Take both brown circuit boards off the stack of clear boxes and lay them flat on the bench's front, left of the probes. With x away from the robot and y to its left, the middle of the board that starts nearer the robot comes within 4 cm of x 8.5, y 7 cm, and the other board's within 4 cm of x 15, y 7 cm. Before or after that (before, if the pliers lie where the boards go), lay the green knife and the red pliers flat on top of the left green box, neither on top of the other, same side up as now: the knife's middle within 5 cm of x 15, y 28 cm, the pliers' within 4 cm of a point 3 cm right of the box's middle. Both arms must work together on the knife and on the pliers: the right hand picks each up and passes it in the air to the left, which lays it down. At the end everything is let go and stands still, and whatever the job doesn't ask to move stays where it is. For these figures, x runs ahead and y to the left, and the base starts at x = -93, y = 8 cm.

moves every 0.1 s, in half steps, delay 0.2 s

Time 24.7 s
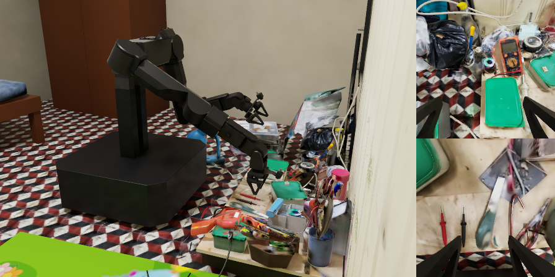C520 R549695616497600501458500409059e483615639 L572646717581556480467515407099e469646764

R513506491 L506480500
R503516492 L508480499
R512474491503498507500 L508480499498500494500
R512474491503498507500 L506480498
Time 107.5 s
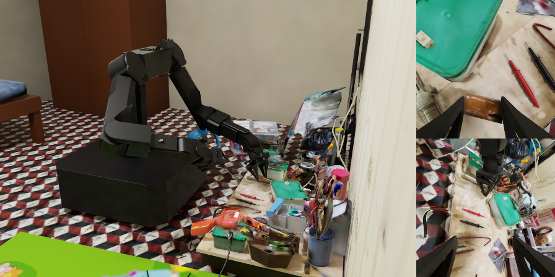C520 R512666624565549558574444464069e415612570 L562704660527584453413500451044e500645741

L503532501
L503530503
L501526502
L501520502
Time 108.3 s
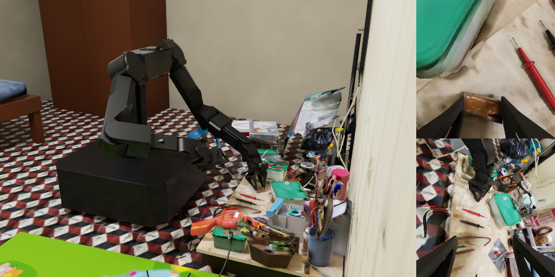C520 R512666624565549558574444464069e415612570 L561716661526585454413500451044e502643737

L500514500
L503508501
L504502500
hold
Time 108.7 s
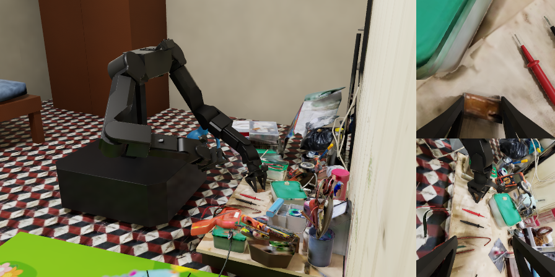C520 R512666624565549558574444464069e415612570 L561718660526585454413500451044e503643735

hold
hold
L502500499502500499515
L502500499502500499515
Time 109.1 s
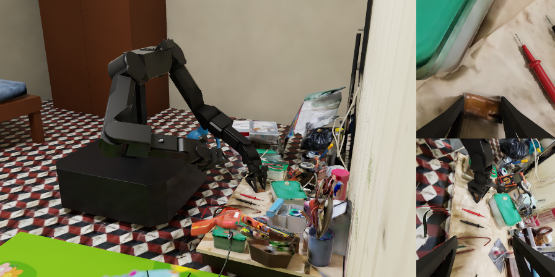C520 R512666624565549558574444464069e415612570 L561719660526585454413500451044e503642735

L501498497500500500514
L502500499500500500504
L503500501
hold
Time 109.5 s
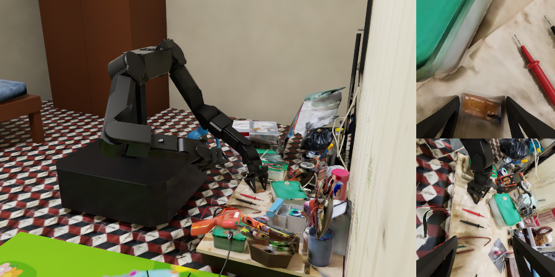C520 R512666624565549558574444464069e415612570 L561719660526585454413500451056e503642735

hold
L501488502
L500476504
L500442506
L501418513495498498500
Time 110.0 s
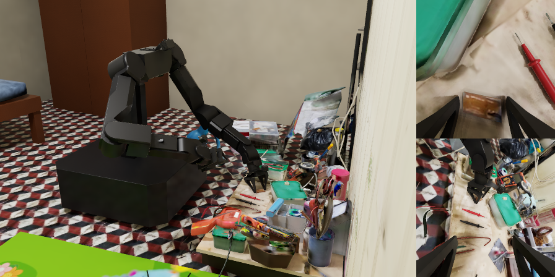C520 R512666624565549558574444464069e415612570 L561718660525586456413500452056e503643735

L509394529493496494500
L510376532493494492500
L512370542492488490500
L511376556492484490500
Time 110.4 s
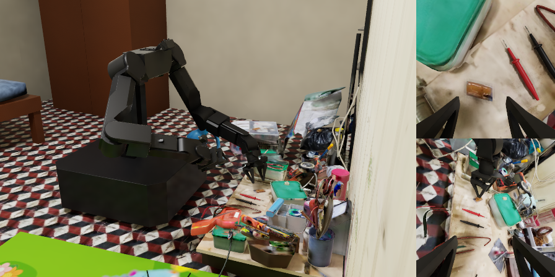C520 R512666624565549558574444464069e415612570 L558704663523587457413499451056e498647742

L512392577492478490500
L516404590494474490500
L512428587495474491500
L511442577495476491500
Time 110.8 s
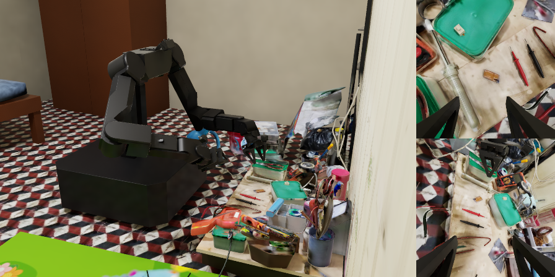C520 R512666624565549558574444464069e415612570 L560683674532586459421500439056e492650751

L507454574498478494500
L506468554498486494500
L510472558498484494500
L508474572500478496500
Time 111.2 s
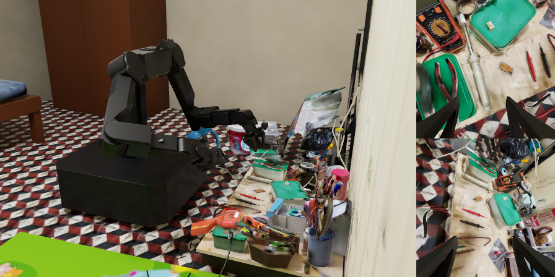C520 R512666624565549558574444464069e415612570 L562674687540584464431501427056e486652758

L510472586500474494500
L509478561500484494500
L506478560502484493500
L508476572502478493500
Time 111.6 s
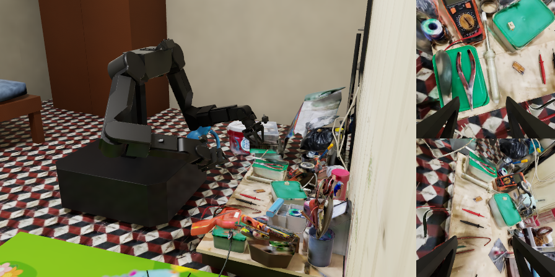C520 R512666624565549558574444464069e415612570 L563671698546583469443501418056e483653762

L508476587500474494500e481496546
L506482564500484496500e492494542
L505482562502486495500
L505482569499480496500
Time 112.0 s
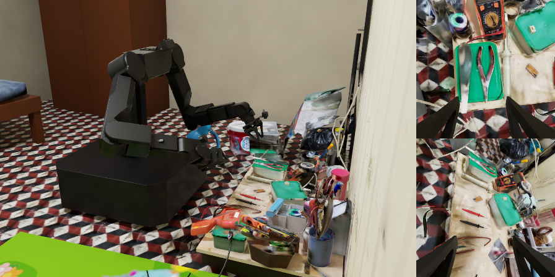C520 R513666624565549558574444464069e415612570 L565668710551582476456502410056e480653766

L505482584500476496500
L505484562502484495500
L504484561502484493500
L504486571500480494500
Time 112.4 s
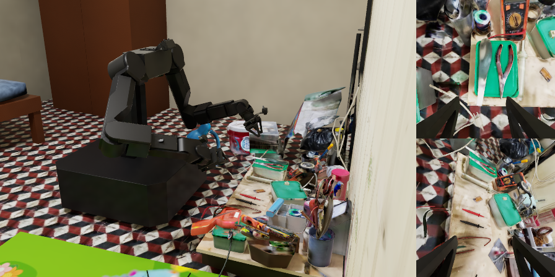C520 R513666624565549558574444464069e415612570 L566667721555582483468501405056e477653770

L504490588502474495500e481492539
L505488564502484495500e492490535
L506486560504486494500
L504488571500480494500
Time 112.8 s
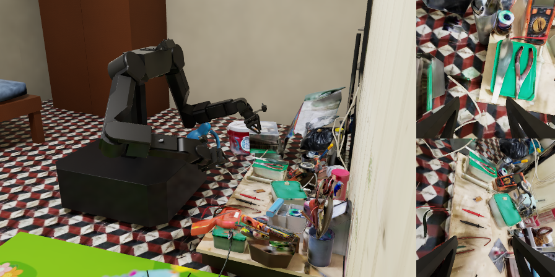C520 R513666624565549558574444464069e415612570 L567667733557581491482501402056e474653774

L503492587500476494500
L501492564503484497500
L502492561503484497500
L505496575502478495500
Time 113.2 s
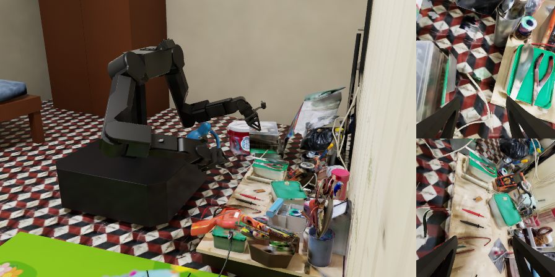C520 R513666624565549558574444464069e415612570 L569667745560580498495501400056e472652777

L505502592502474495500
L501506568504484499500
L501508568503482501500e494490528
L503506580502478499500e494490528
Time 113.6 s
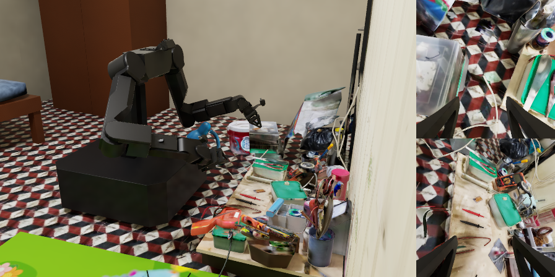C520 R513666624565549558574444464069e415612570 L570666755562578505508500400056e470652778

L504506595504476499500
L499508569502482499500
L498510563502484499500
L500508577502478499500
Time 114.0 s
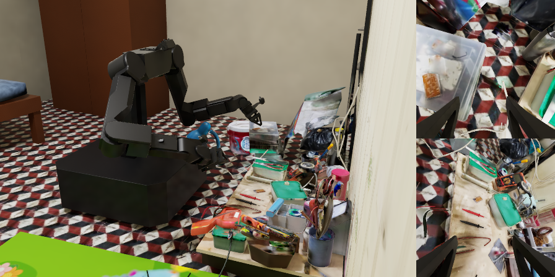C520 R513666624565549558574444464069e415612570 L571667768561578514522500402056e470651781

L500508588502474499500
L501504568502482499500
L503500557502486499500
L504498554502486499500
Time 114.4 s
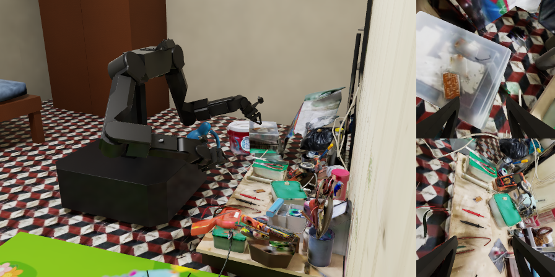C520 R513666624565549558574444464069e415612570 L571669779560577522535499406056e469651782

L504498554502488499500
L505494547503490497500
L505492541503490497500
L505492535501492497500
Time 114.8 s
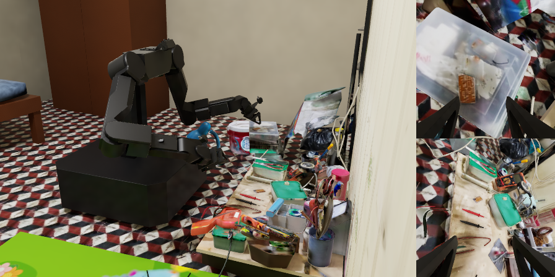C520 R513666624565549558574444464069e415612570 L571671787557578526542500409056e469651783

L506490526
L504488528502494499500
L505488530501494497500
L506488532501494497500
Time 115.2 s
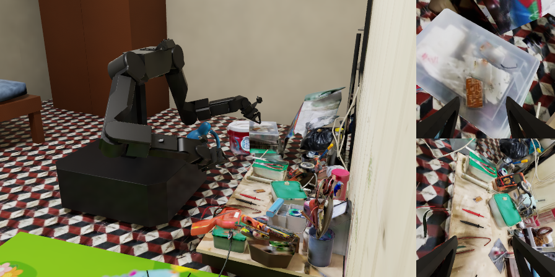C520 R513666624565549558574444464069e415612570 L571672790556577529546499411056e469650783

L503490531501494497500
L505490524
L505490518
L504490516
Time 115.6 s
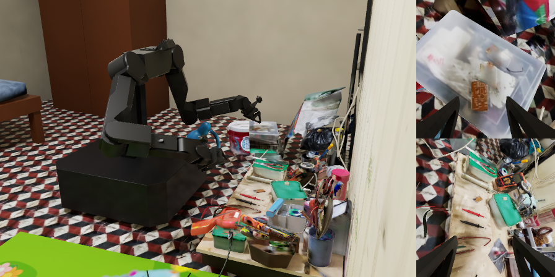C520 R513666624565549558574444464069e415612570 L571672793556577530548499412056e469650783

L504488516
L504488516
L504488516
L503488514
L503488514
L504492511
L503494507
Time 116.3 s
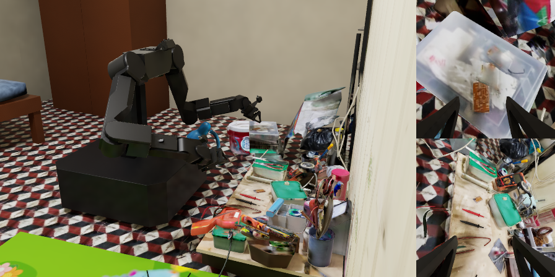C520 R513666624565549558574444464069e415612570 L571671793556577531549499413056e470650783

L503494507
L503494507
L503494507
L503494507
L503494507
L501496504
L501500502
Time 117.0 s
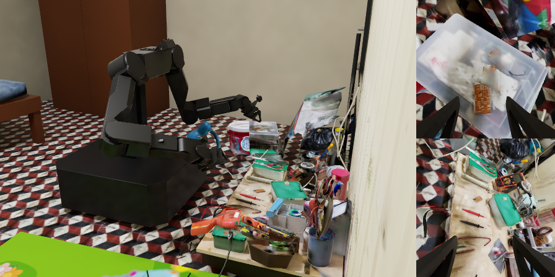C520 R513666624565549558574444464069e415612570 L572671794556577531549499413056e470650784

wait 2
L500510500501498502500
L500518500
L501538497500494500500
L500550496500492500500
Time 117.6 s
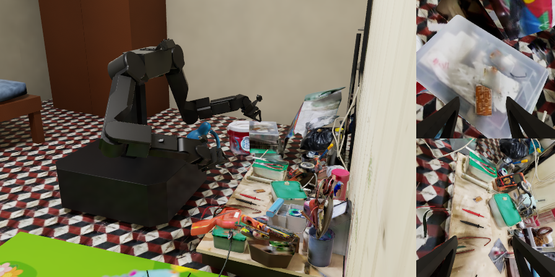C520 R513666624565549558574444464069e415612570 L572671795556577531550499413056e470650784

L496556484498494505500
L494550483498498505500
L496538489
L495534487
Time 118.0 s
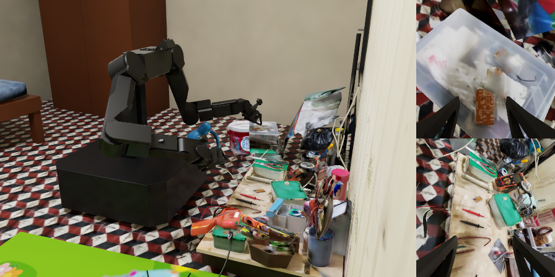C520 R513666624565549558574444464069e415612570 L573677796555576535554499416056e471651782

L494534485
L494532483
L494524485
L494524485
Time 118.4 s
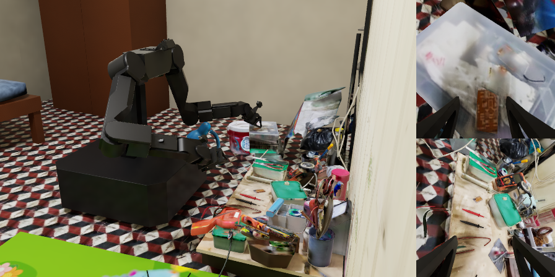C520 R513666624565549558574444464069e415612570 L573681797555575536554501416056e471651781

L495526487
L494530485
L494524485
L494516485
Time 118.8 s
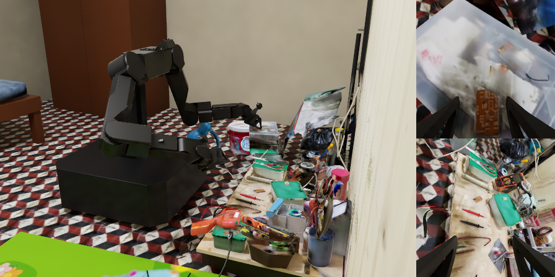C520 R513666624565549558574444464069e415612570 L573683797555575536554501416056e470651780

L496514484
L496514484
L494514485
L494514485
L494514485
L494514485
L494514485
L494514485
L497512486
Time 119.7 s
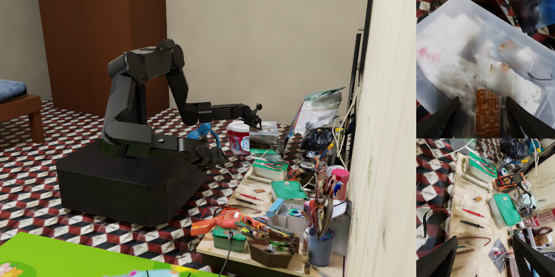C520 R513666624565549558574444464069e415612570 L573684797555575536555500416056e470652780

L495512487
L495512487
L495512487
L495512487
L495512487
L496510489
L496510489
L496510489
L498510488
L498508490
L497508493
L497508493
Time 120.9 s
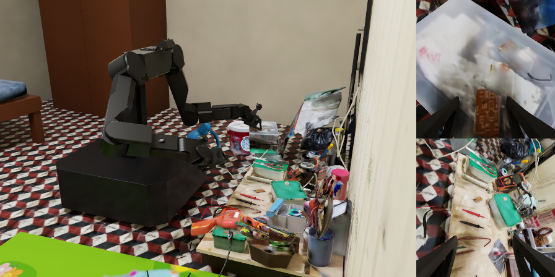C520 R513666624565549558574444464069e416612570 L573684797555575536555500417057e470652779

L497508493
L497508493
L497508493
L497508493
L497508493
L497508493
L497508493
L497508493
L497508493498500501460
L497508493498500501460
L499508492499502503460
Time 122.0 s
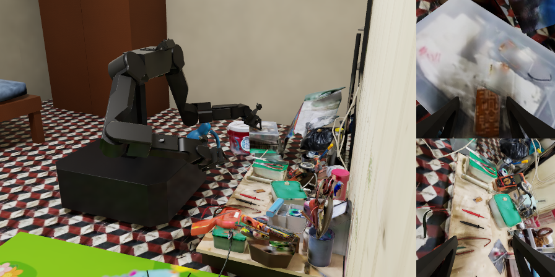C520 R513666624565549558574444464069e416612570 L573684797555575536555499417050e470652779

L497508493499502503473
L498508494499500503473
L498508494499502503473
L498496494
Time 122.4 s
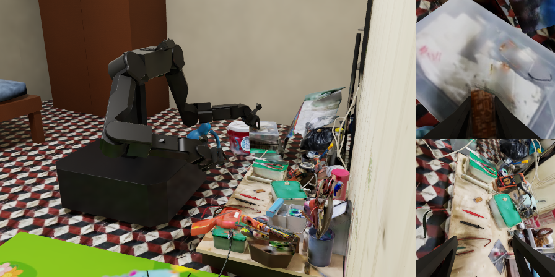C520 R513666624565549558574444464069e416612570 L573684797555575536556499417028e470652779

L498484494
L498452490502504499490
L499420487504506499490
L500416472508516493490
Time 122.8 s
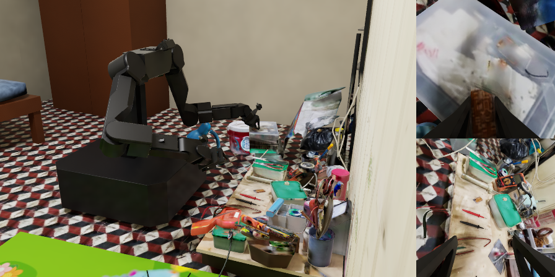C520 R513666624565549558574444464069e416612570 L572683795553578533555498416028e470652779

L502424461508522488490
L492440456508524493490
L492450450508526493490
L492456445507528491490
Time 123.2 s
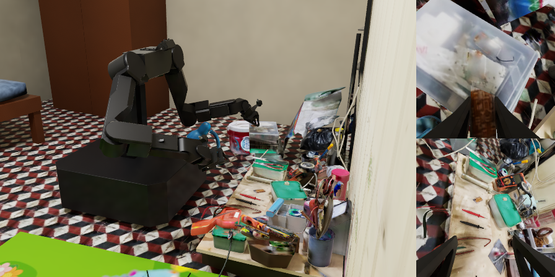C520 R513666624565549558574444464069e416612570 L570675785556579526545497411028e468652780

L489464444506526493490
L487468438504526494490
L490468433502528495490
L487472432502528495490
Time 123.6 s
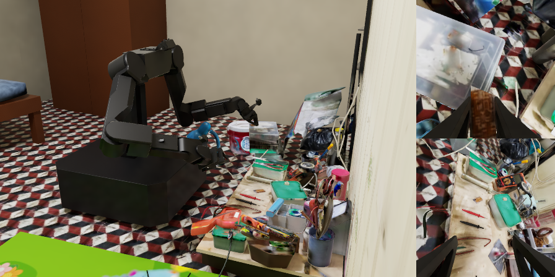C520 R513666624565549558574444464069e416612570 L568670772561578517528499404028e466652781

L488476436502526495490
L485480433502526495490
L485482433502526495490
L485484433502528495490
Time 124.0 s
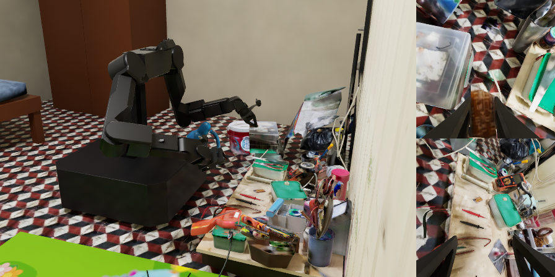C520 R513666624565549558574444464069e416612570 L565668758563577505510499400028e465653781

L485486433502528495490
L484490435502526495490
L483494434500526496490
L485496433500526496490
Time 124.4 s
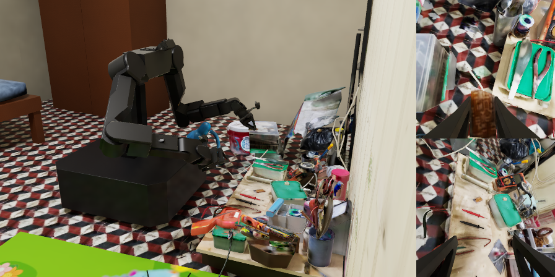C520 R513666624565549558574444464069e416612570 L562668743563577493491499400028e465653780

L486496435500526496490
L486498435500526496490
L488502436502526495490
L488506434500526496490
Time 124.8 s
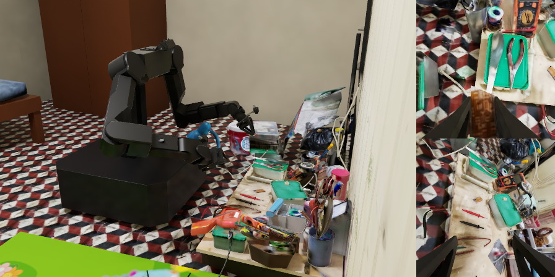C520 R513666624565549558574444464069e416612570 L558670729560577481472498404028e465653778

L492508434501526497490
L494518438502524499490
L494522440501524497490
L498516467502514499490
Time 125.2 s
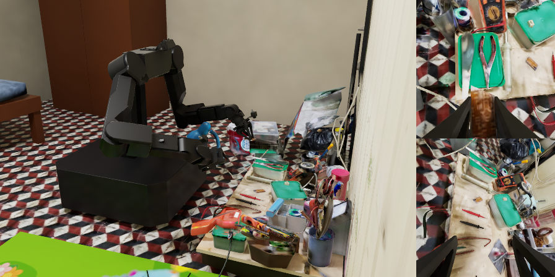C520 R513666624565549558574444464069e416612570 L554672714557576469454499411028e467654776

L499516468504514499490
L497518454503520497490
L492524441504524499490
L497518465502514499490
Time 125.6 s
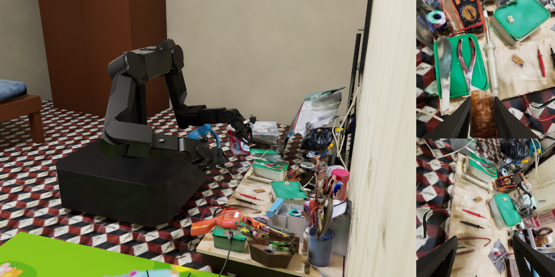C520 R513666624565549558574444464069e416612570 L552675703552576462442499418028e470654773

L500518466502514499490
L496522455504520499490
L494524440502524499490
L500516466501514497490
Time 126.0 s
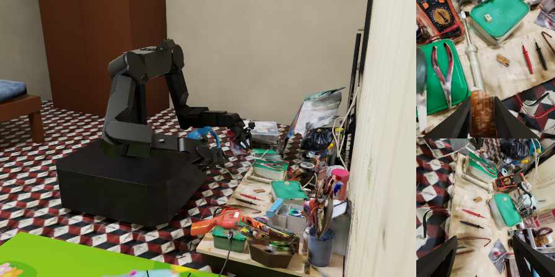C520 R513666624565549558574444464069e416612570 L550679692546576455431499427028e473654770

L500526472504512499490
L497536463504518499490
L495542448504522499490
L502528471504514499490
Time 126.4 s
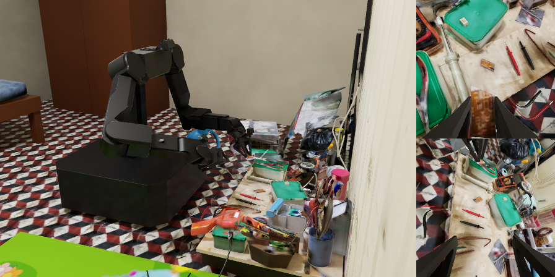C520 R513666624565549558574444464069e416612570 L547683681540576448422498438028e478654766

L506544489506508498490
L507560491505508496490
L501578485506510500490
L502552495506506500490
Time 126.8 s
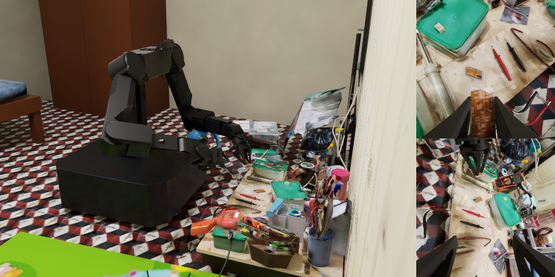C520 R513666624565549558574444464069e416612570 L546690672535575443415498447028e482653762

L510554509506502500490
L515560516
L512574519508498499490
L506560517506498500490
